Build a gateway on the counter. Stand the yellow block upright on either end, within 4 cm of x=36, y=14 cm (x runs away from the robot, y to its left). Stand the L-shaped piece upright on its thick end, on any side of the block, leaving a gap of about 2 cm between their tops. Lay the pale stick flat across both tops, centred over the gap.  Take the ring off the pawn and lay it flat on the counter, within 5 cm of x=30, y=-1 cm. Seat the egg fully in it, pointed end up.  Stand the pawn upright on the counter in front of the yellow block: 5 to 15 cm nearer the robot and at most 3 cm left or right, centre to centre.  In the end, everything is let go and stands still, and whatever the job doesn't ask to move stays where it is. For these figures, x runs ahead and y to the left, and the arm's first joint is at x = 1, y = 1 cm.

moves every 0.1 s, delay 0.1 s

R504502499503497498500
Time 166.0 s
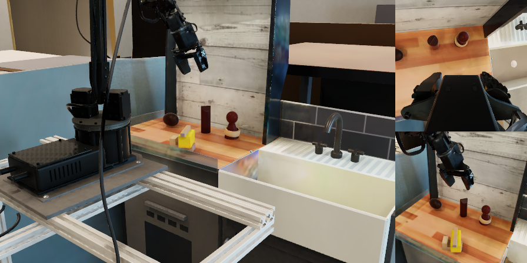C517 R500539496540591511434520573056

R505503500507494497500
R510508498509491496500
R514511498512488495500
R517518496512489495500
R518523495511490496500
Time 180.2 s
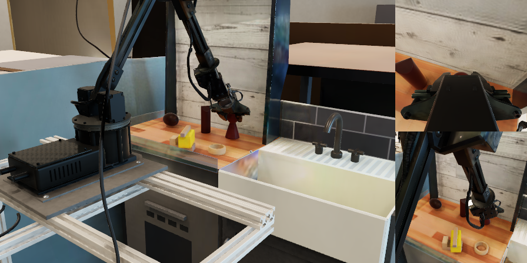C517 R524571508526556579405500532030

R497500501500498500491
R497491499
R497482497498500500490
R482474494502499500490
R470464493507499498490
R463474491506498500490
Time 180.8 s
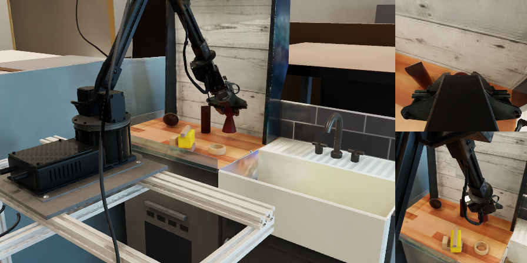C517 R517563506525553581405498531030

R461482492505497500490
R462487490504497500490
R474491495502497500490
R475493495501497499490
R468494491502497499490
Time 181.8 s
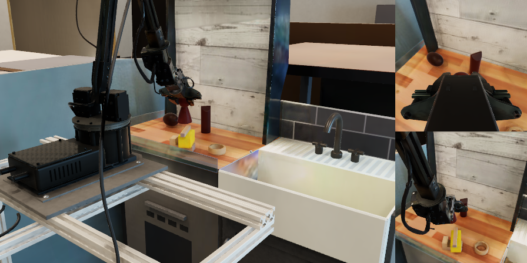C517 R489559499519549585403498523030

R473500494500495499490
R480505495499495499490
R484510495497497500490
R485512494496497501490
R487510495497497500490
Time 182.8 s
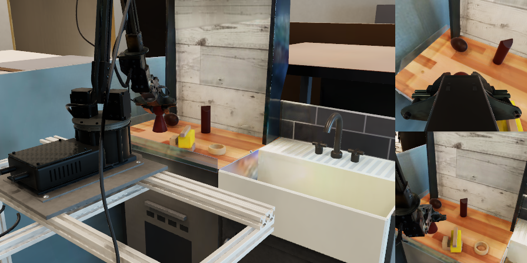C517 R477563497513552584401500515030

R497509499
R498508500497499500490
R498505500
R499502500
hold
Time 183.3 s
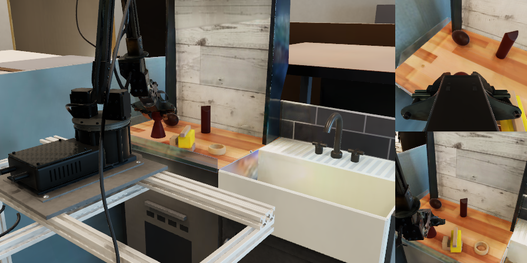C517 R476566496512555583401500514030

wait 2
R499506499
R500511500
R500512499498500500490
R500509500
R499505501
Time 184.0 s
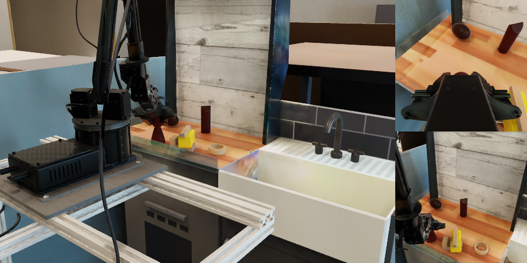C517 R476571495511557581401500514030

R499504501500501499490
R499502501500500499519
R499501500500499500519
R500501499500500500512
hold
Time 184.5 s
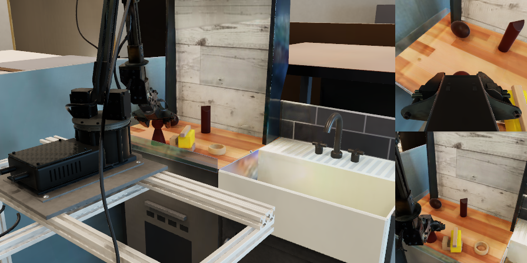C517 R476572496513557581401501515047

hold
hold
hold
R500494493
R500487486498501501500
R502480481496501499500
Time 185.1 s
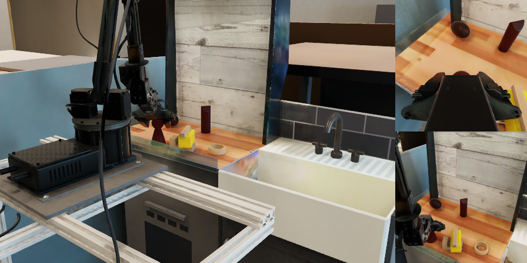C517 R475570494513558581401501515047

R503473480495500497500
R511475486491503496484
R519479493488505495484
R519485496487505497491
R519489496486505499500
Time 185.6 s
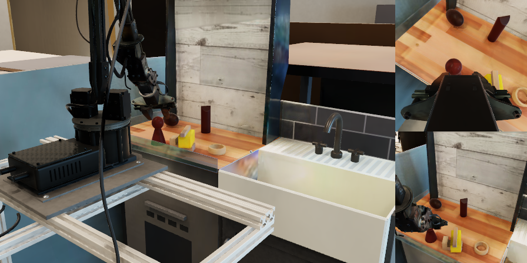C517 R479563486517574565402510515032

R518493495485505501500
R518494495484505502500
R517498495483505503500
R516501495483504505500
R515502495483503506500
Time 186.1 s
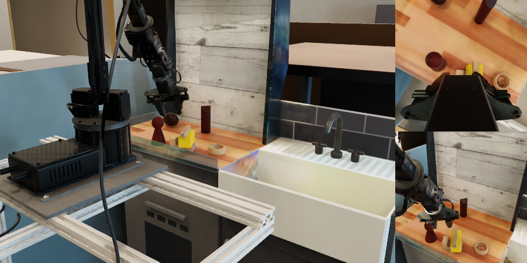C517 R486561484517590539402512516032

R514503495483505507500
R513505495483504508500
R512506496485503508500
R508505496490503506500
R505505497493502505500
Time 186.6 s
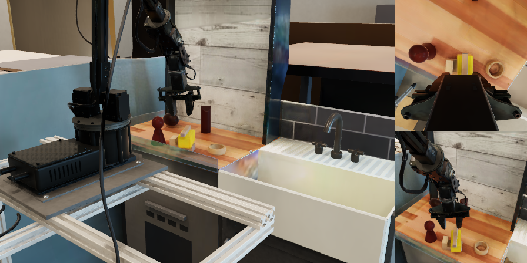C517 R492564483508599512402505517032

R505505497492502505500
R505506497492502505500
R503506497493502505500
R502507497494502504500
R502505498496501503500
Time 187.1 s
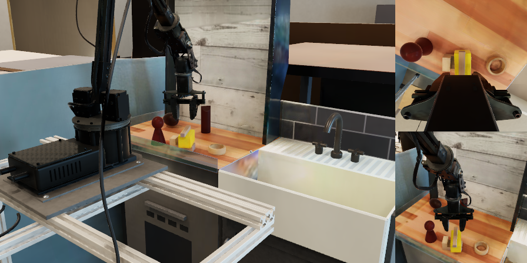C517 R493566482502600502402501518032

R501502497
R501500498
R501499498
R501499498
R501500498
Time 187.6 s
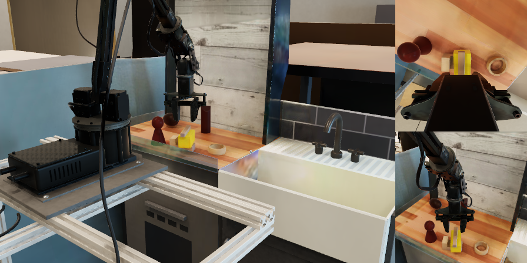C517 R493567482500600500402500518032

hold
hold
hold
hold
R498509500500499499500
R495518501501498499500
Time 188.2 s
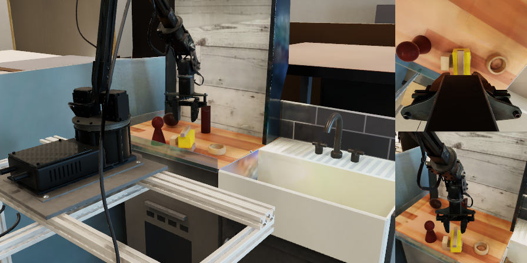C517 R494568482500600501402500519032

R496519500
R498515498
R498511498
R499508498499498499500
R499505498499498499475
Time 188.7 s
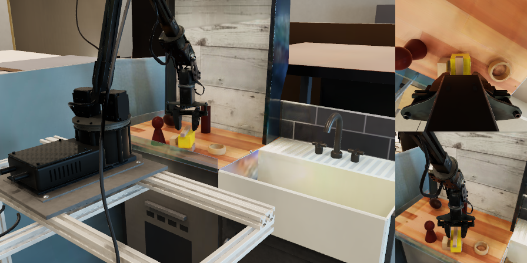C517 R494573482500600501402500519025

R498503499500498499475
R498502500500499499488
R498502499
R498502499
R498502500
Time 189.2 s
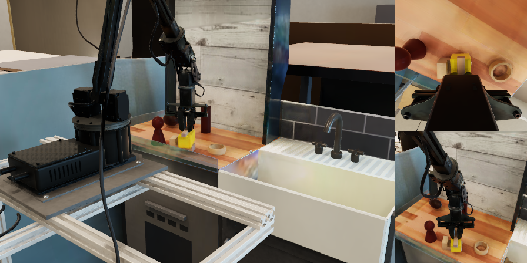C517 R494573482500600501402500518010

R499490501
R500479503501499499500
R508474508504496498500
R515471511507494496500
R522485518505490497500
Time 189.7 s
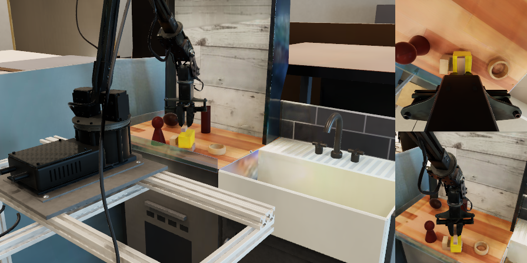C517 R495567485503600504400502508010

R527498524502486498500
R519501515501493499500
R514513510498495501500
R516515516498492501500
R515515515498493501500
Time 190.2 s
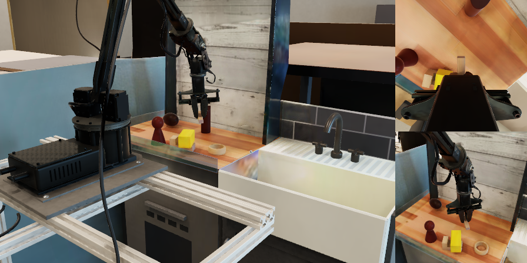C517 R503569494504600507401505491010

R510516507497496502500
R508515504497498502500
R507513502497499502500
R505510501498499502500
R505507502
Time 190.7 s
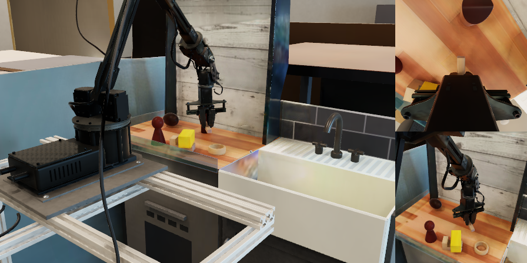C517 R506576496502600503401502483010

R505503501499500501500
R504503501
R504504500499501501500
R503506499
R503506500498501501500
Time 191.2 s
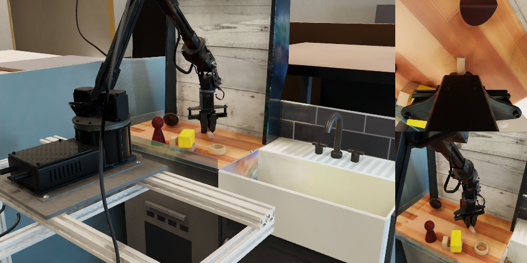C517 R507579497501600501402501482010

R503503500
R503500501
R503499500
R503498500
R502498500
R502498500
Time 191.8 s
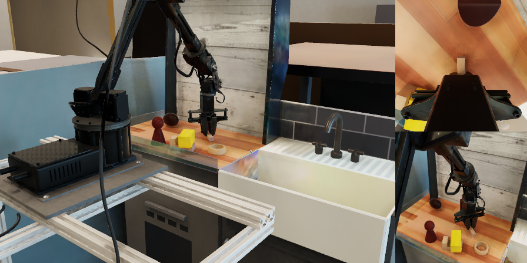C517 R507580497500600500402500482010

R502498500
R502499499
hold
hold
hold
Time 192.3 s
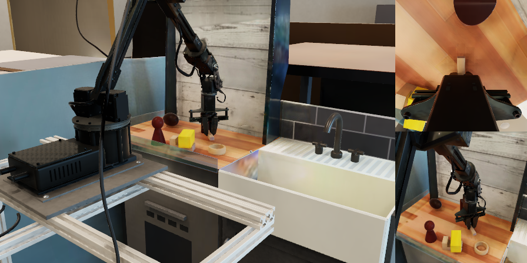C517 R507580497500600500401500483010

hold
R501505502501500500500
R502511504503500499500
R502511503
R501509500
R500505500501501500520
R500503501501501500520
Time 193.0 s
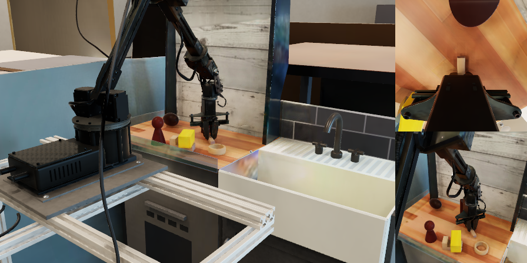C517 R508583497501600501401501483022

R500501501500500500513
hold
hold
R500502501
hold
R500490500
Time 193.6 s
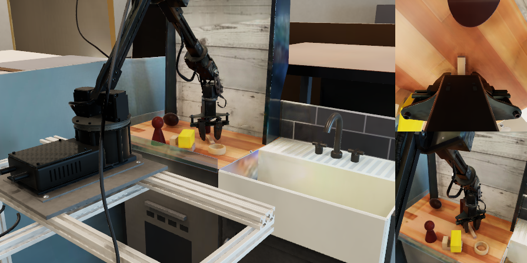C517 R508584497501600501401501483029

R500478500
R494468497498502500517
R489461494496504500517
R485467491493507500509
R482477488490509501500
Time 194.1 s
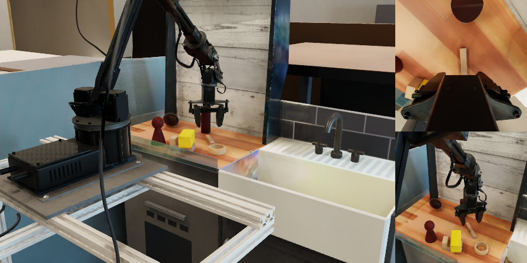C517 R505571495498600494400498495045

R481484489488508501500
R483486491487508499500
R484493491487507499500
R485499491488504500500
R489501492490503500500
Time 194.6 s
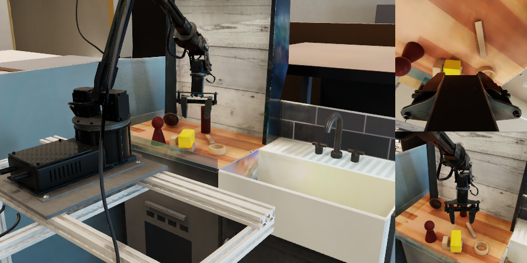C517 R497567488494596473401497512045

R492501494491502499500
R493502495492502499500
R493504495493502499500
R494503496494500500500
R497503497495499500500
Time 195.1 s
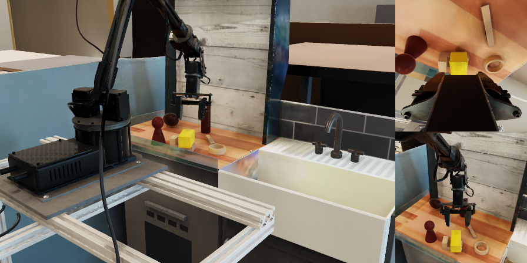C517 R495568486493593463401499517045

R497505497495500500500
R497505497495500500500
R498504498497500500500
hold
hold
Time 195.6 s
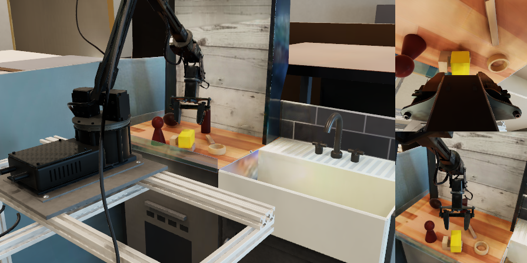C517 R495570485492591460402499518045

hold
R498509497499498499500
R497518493
R497518494
R497515494499499499500
R498510496
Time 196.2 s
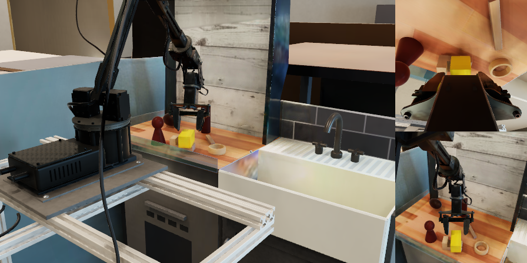C517 R494575484493591460401500517045

R498507497
R499504498500499500475
R499502498500499500475
R499502499500499500486
R499502498500499500492
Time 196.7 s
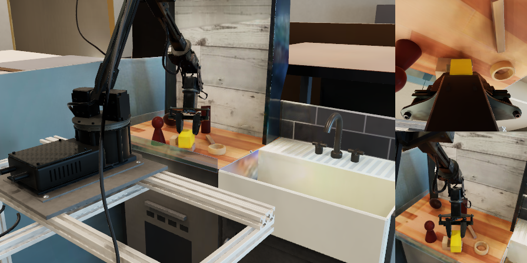C517 R494576484494591460401501516029

R499502499500499500492
R499502499500500500492
R499488501501500500490
R499475504502499501490
R499470501506499505490
R501468501510498508490
R503474506513498510490
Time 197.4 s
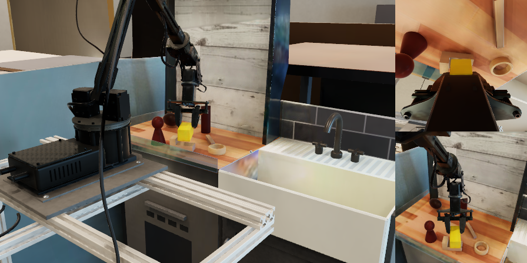C517 R492568485490594467401492509029

R506480510515497511490
R505486509514496511490
R503489508513495512490
R502493508512495512490
R502496506512495512490
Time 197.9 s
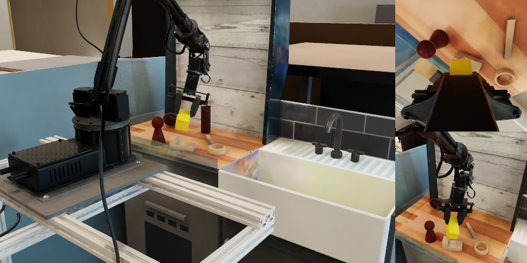C517 R491565488470594483405469492029

R503497507513495511490
R503496508513495511490
R504496508514495510490
R504496509515496509490
R503498507514496510490
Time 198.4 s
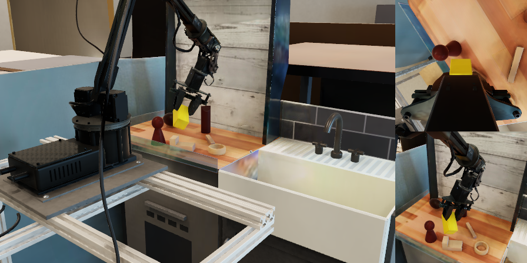C517 R490563492454589501415456470029

R502501505514496510490
R502501505515496509490
R503500506515497508490
R503500507516497507490
R502502507516497507490
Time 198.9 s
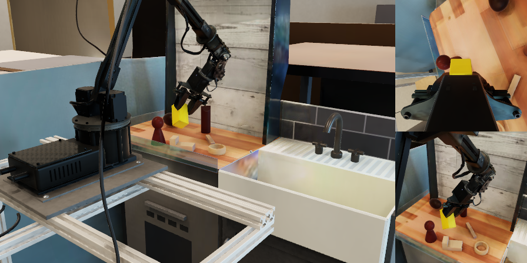C517 R490563496442579517426456450029

R502502507516498506490
R502502507517498506490
R503502507517499505490
R503503507517500504490
R503504507518500503490
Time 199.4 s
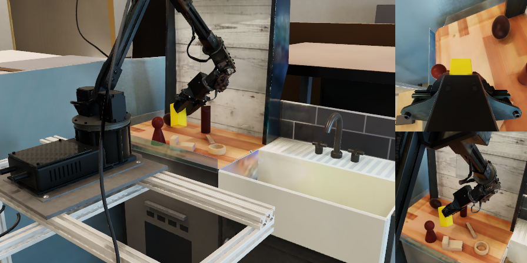C517 R489565500433565536434469432029

R502505507518500503490
R502506507517501502490
R503506507517502501490
R503506506515503501490
R503506505511503500490
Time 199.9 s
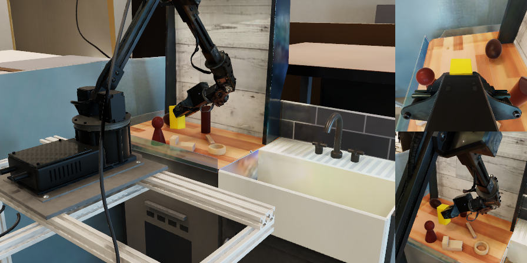C517 R488568504431550553435491424029

R503506503509502500490
R504505503507503500490
R504505502505503501490
R504505502505503501490
R504503502503502501490
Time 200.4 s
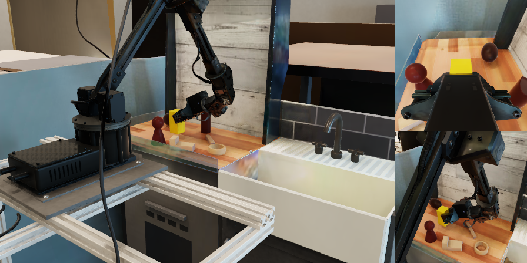C517 R488572505432544559434500425029

R504500501
R504498501
R504497501
R504497501
R504498501
R502498501
